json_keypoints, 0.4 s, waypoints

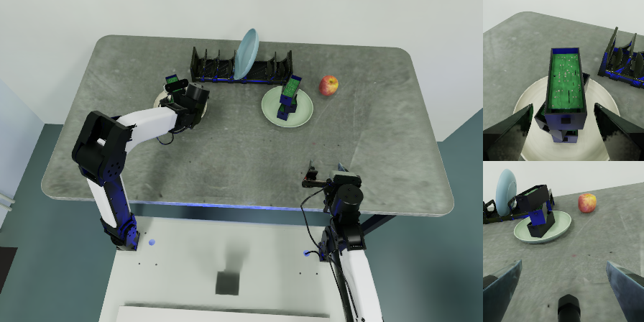R 236 -279 120, 96 9 -27, 4 -98 -19, 88. L 456 200 130, 76 40 -51, 46 -89 -1, 65. Camera -187 -29 920, 47 1 -89, 5 -100 2
{"right": {"points": [121.4, -289.8, 152.1, 234.2, -226.0, 129.6, 238.6, -331.8, 109.6]}, "left": {"points": [363.9, 152.0, 191.2, 475.0, 161.9, 130.0, 436.4, 237.3, 130.7]}}

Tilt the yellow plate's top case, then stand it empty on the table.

{"left": {"points": [374.8, 156.2, 185.0, 485.8, 164.4, 123.6, 448.7, 239.8, 124.0]}}
